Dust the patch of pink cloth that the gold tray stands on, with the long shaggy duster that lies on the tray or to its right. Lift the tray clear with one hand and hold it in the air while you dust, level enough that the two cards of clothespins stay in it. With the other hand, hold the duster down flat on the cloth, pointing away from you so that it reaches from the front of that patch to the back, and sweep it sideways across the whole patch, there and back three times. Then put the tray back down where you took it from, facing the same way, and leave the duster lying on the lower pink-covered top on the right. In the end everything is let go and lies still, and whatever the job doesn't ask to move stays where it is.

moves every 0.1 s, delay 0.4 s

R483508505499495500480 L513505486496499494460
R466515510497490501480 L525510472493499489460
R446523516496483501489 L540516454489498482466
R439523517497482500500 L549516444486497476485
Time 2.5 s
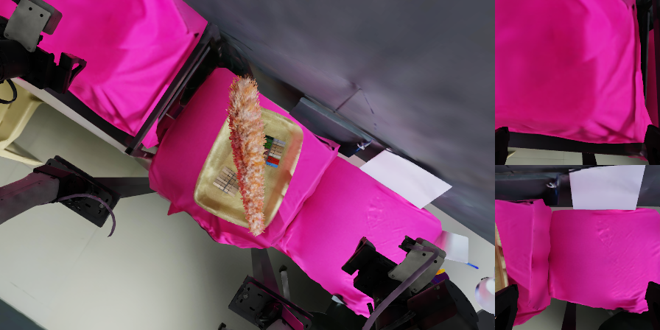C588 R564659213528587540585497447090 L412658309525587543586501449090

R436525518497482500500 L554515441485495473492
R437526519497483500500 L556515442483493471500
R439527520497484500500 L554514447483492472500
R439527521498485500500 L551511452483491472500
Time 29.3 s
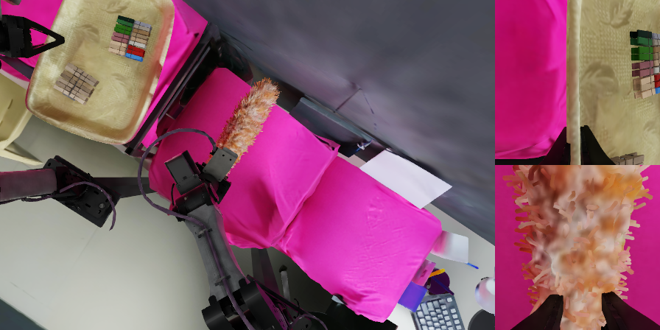C588 R486729247515596525585501447021 L410663315569570520572439467005

R554507453493493500490
R540507460493492501490
R519504475494492501490
R505501483494493502490
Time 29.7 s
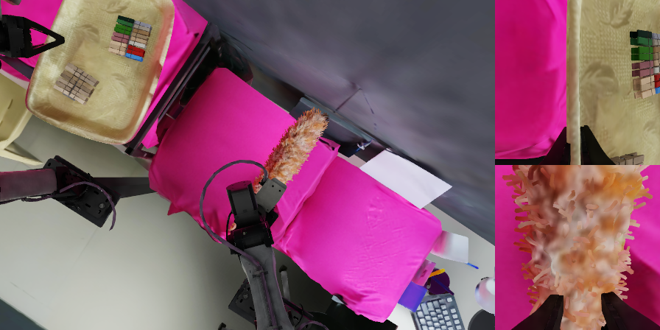C588 R515729229517596524583500444021 L410663315569570520572439467005

R498486488494494502490
R496471490495496502490
R496473493496497503490
R497480498498497502490
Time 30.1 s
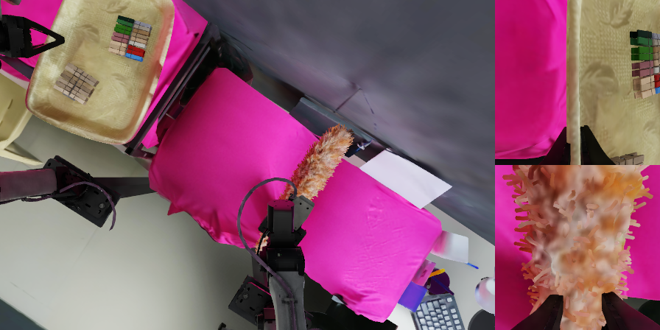C588 R526730221518596523584497446021 L410663315569570520572439467005

R498492496497498502490
R497497495497498502490
R498496499499498502490
R498496501
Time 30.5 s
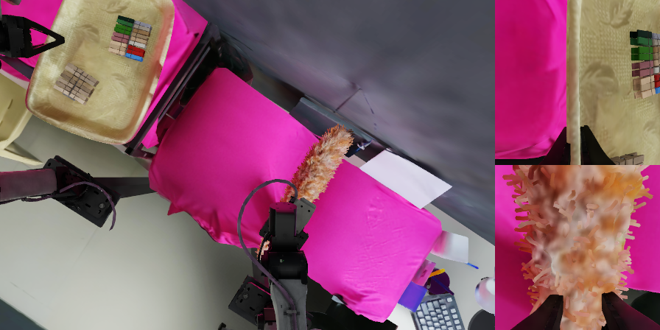C588 R525724220517596521585497447021 L410663315569570520572439467005

R498496502
R497495502
R497496502
R498496502
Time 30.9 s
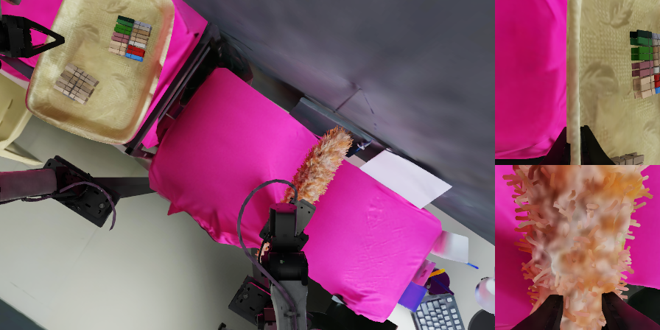C588 R525724219517597519585495448021 L410663315569570520572439467005

R498495502
R498496502
R498496502
R505479494500501502490 L514500489
R512463487500503502490 L528500478
R531459482501515502490 L545499464500500500496
R545465480501525501490 L551495458502499501496
R552484478498532501490 L553493460504496502496
R551497478497535502490 L553495466503494502496
R551501484498536501490 L553499472503491502496
R553502488500538500490 L553501478504489501496
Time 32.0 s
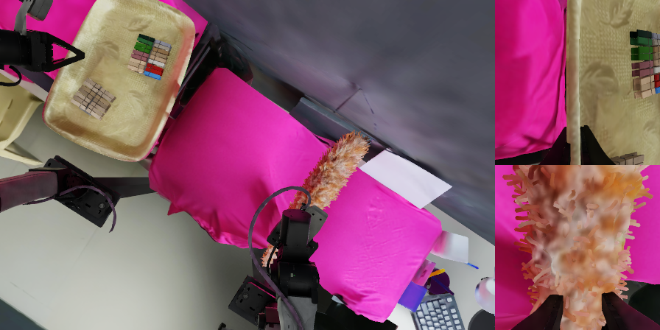C588 R535713216520596520576498436021 L425664303570570513569437464005

R555509492501538498490 L554505482506487500496
R557517494503539497490 L555506486507486498496
R546539498503532497490 L557513491509485496496
R535556501503525496490 L559517496510484493496
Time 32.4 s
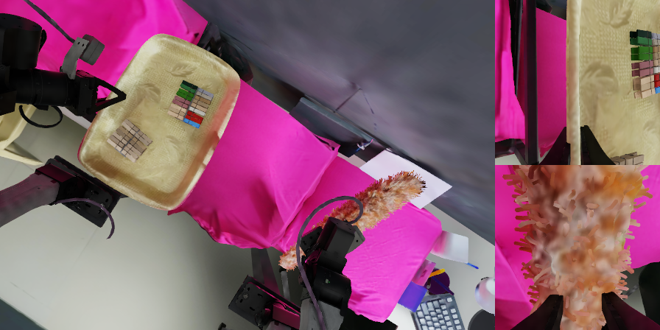C588 R551715208523597507546495412021 L444665283569573505568439459005

R521567504503515496490 L558528503510484491496
R513569504504510496490 L558535509510485489496
R513557508505507495490 L552540515511486487496
R516547512506505494490 L549540518511487484496
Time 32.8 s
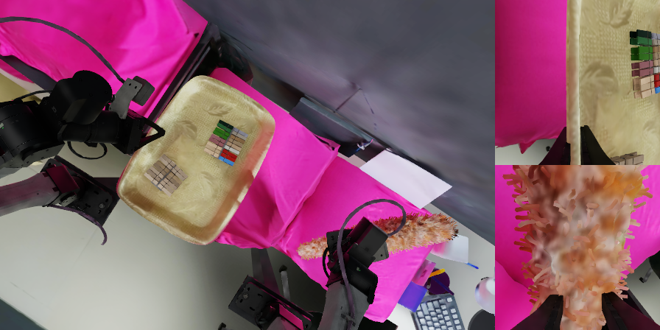C588 R564726204525597497513494401021 L460674268564577502570443458005

R517533513506504494490 L543539521511488483496
R514525510505503494490 L539537523511489482496
R511514505504503495490 L537531524511490482496
R507507502502502497490 L536525524511491481496
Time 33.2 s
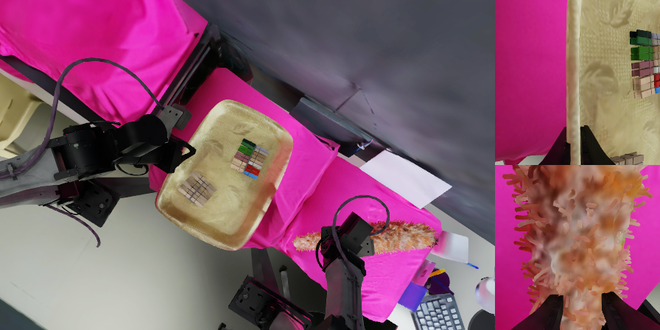C588 R563746203523597493507492401021 L470693263560580504574446460005

R505504499 L534516523511492481496
R503503497 L532510522511493482496
R501504495 L522510519509493487496
R501504495 L514511517508493491496
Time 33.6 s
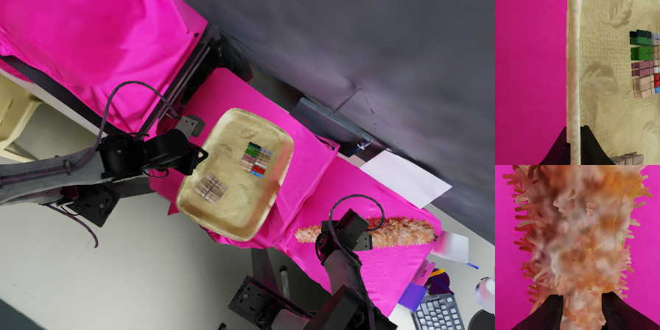C588 R566754206528596499505497400021 L475719263559580507576447462005

R500504494 L506511515507493495496
R500504494 L501512514506493498496
R500504494 L498510513505493499496
R500504494 L496508512505492500496
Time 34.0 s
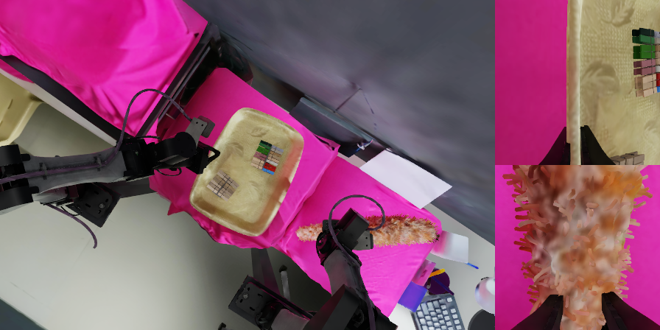C588 R567753207528596500505498400021 L482725265568573510570440460005

R500504494 L495507512504492501496
R500504494 L494507512504492501496
R500504494 L494507512503493501496
R501502496 L494507512503493501496
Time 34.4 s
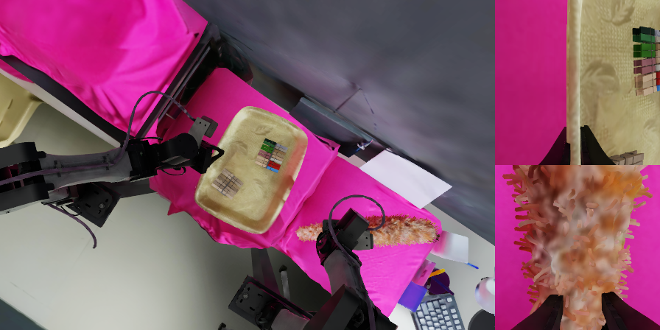C588 R567753207528596500504498400021 L483726265570571511568439459005

R500502497 L494507512503493501496
R499502497 L494507512503493501496
R499501497 L494507512503493501496
R499501497 L495506511503493501496
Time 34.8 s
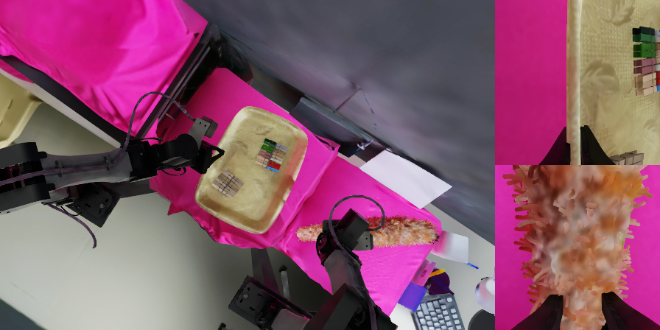C588 R567754206528596499504498400021 L483726265570570512568439459005

R499501498 L495506509503494502496
R499501498 L495505508503495502496
R499501498 L494505509503495503496
R499501498 L494506509503495503496
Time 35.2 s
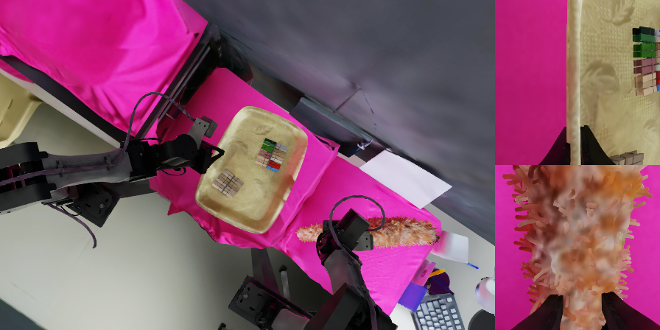C588 R567754206528596499504497400021 L483726266571569512567438460005

R499501498 L494506508503496503496
R499501498 L494506508503496503496
R499501498 L494506507503496503496
R499501498 L494506507503496503496
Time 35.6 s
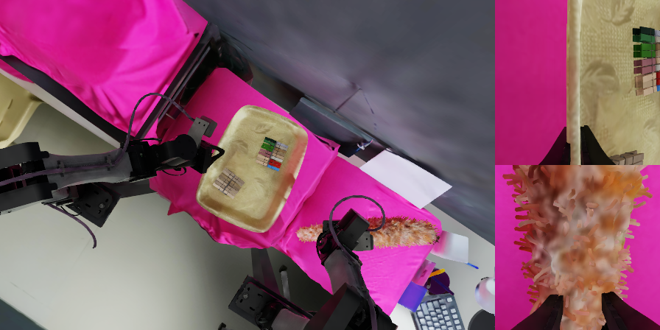C588 R567754206528596498503497400021 L484726266571569513568438461005

L494506507503496503496
L494505508504496503496
L494506508504496503496
R499500499500500501540 L494505508504496503532
R499500500500500501540 L494505509503496503532
R499498500500500501530 L494503508503496503522
R499497501 L497499506503498502500
R497483501 L487488503504498502500
R497468503 L477477500504498501500
R496445505 L474456496504498500500
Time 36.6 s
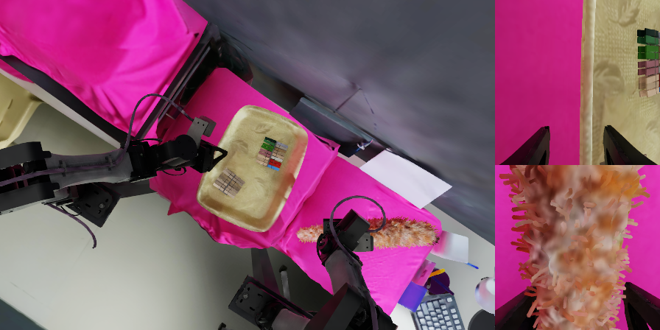C588 R567754205528596497503496400059 L483728266570570514569439462035

R496430506 L478439493504499499500
R492426502 L484433490504499500500
R486429496 L486434488503499503500
R483439491495500504500 L488440489503498504500
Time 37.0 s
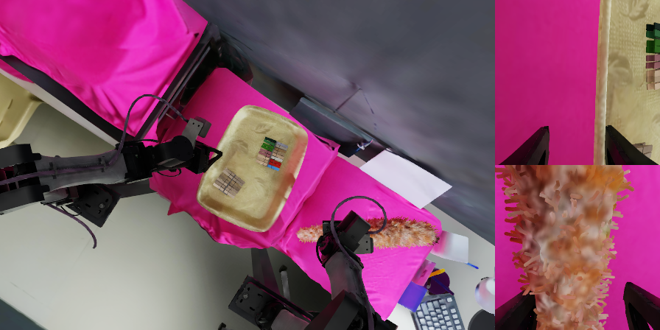C588 R567748204527596497502496400059 L477723265569571515571440463036

R482445490495500504500 L486447491503498505500
R484465490495500504500 L485469496503497506500
R487481491497500503500 L487485501503497505500
R490493493498499502500 L489494504503498504500
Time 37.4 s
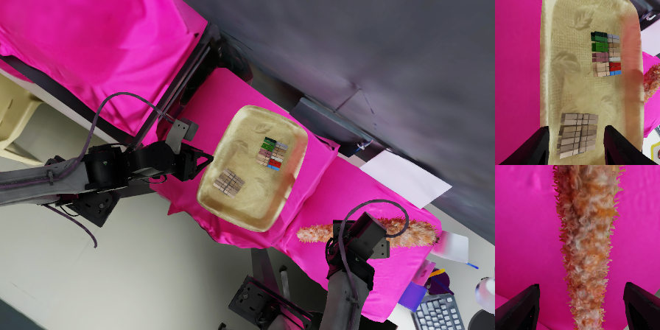C588 R568724208531595501502500400059 L476701261572567515567437461036

R493495497 L493493504503498502500
R496494501 L497489504504499499500
R497494502 L499487505504499498500
R497494502 L500486505504499497500
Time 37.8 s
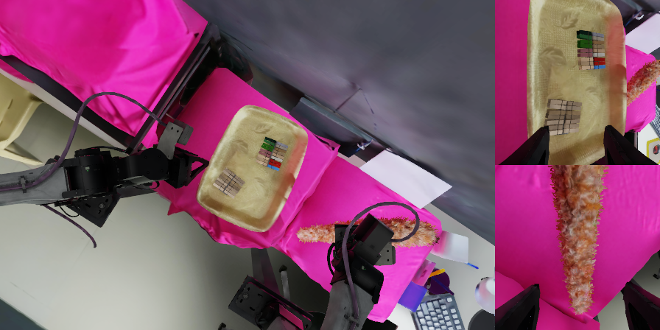C588 R565717206528596497502496400059 L473695258569571515570440462036

R497494503 L500486505504499497500
R497494503 L500486505504499497500
R498494503 L500486505504499497500
R498494503 L500486505504499497500
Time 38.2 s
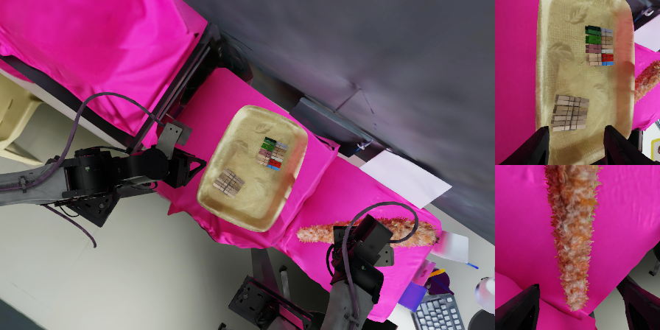C588 R565717205527596495502495400059 L472697258567573515572441463036

R497494503 L501487505504499497500
R497494503 L501489504503500498500
R498494503 L502492502
R498494503 L501495501
R497494503 L501496501
R497494503 L501496501
R497494503 L501495501
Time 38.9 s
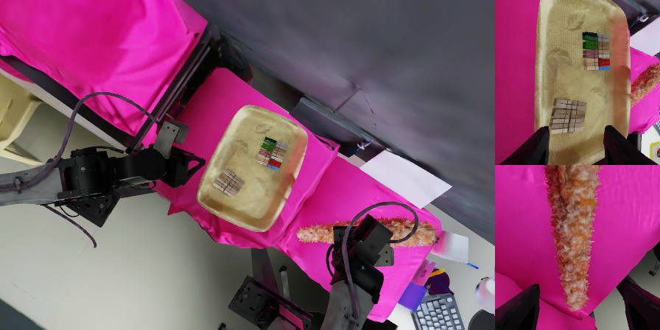C588 R565717205527596495502495400059 L472694259568571517571441463036

R498494503 L502495501
R497494503 L502495502
R498494502 L502495502
R498496502 L502495501
R498496502 L502496501
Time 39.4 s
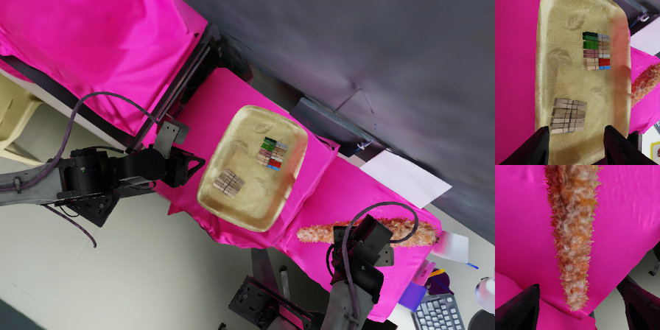C588 R564717205527596496502495400059 L472694259568572517572441463036

R498496502 L502496501
R498496502 L502495501
R498496502 L502495501
R498496502 L502496501
R499497502 L502495501
L502496501
L502496501
L502495501
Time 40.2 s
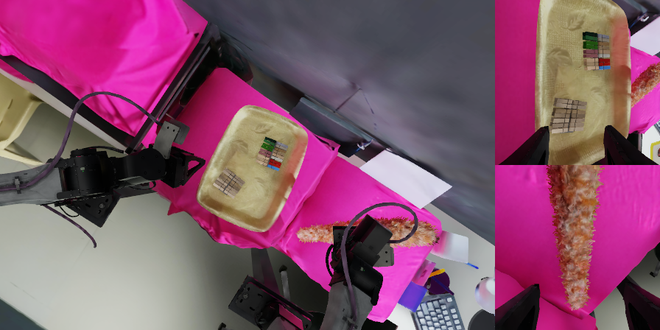C588 R564716205528596497503496400059 L472694259568571517572441463036

L502496501
L502496501
L502496501
L502496501
L502496501
L502496501
L501496501
L501498501
hold
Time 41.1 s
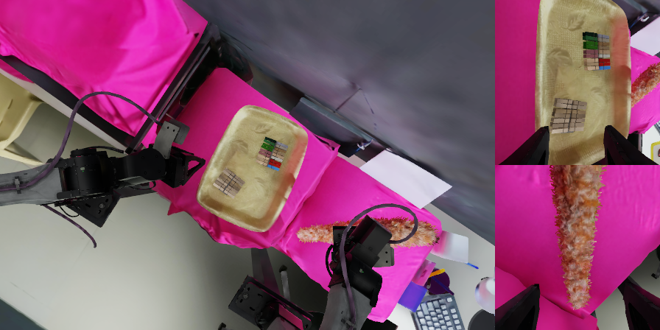C588 R564715205528596498503497400059 L472694259568571517571441462036

hold
hold
hold
hold
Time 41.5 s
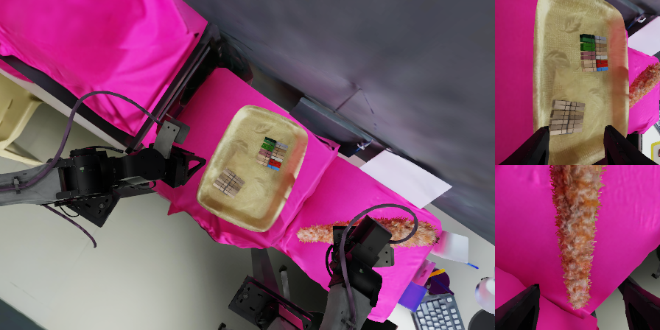C588 R564715205528596498503497400059 L472693259568571517571441461036

done
